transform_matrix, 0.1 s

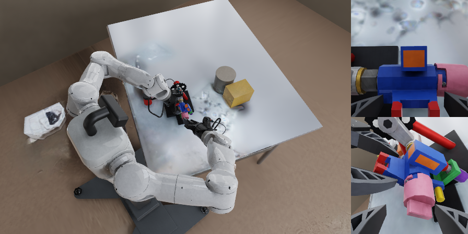R 402 -8 131, 4 91 -40, 71 -31 -63, 50. L 411 91 139, 42 -17 -89, -39 -92 -1, 69. Camera -6 -449 1199, 30 41 -86, 81 -59 0
right matrix: 0.700 0.713 0.040 0.402 0.262 -0.308 0.915 -0.008 0.665 -0.630 -0.402 0.131; gripper: 0.050
left matrix: 0.820 -0.387 0.423 0.411 -0.347 -0.922 -0.171 0.091 0.456 -0.007 -0.890 0.139; gripper: 0.069

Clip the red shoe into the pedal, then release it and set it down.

right matrix: 0.700 0.713 0.038 0.402 0.262 -0.307 0.915 -0.008 0.664 -0.630 -0.402 0.131; gripper: 0.051
left matrix: 0.821 -0.387 0.421 0.408 -0.346 -0.922 -0.173 0.092 0.455 -0.003 -0.891 0.145; gripper: 0.070
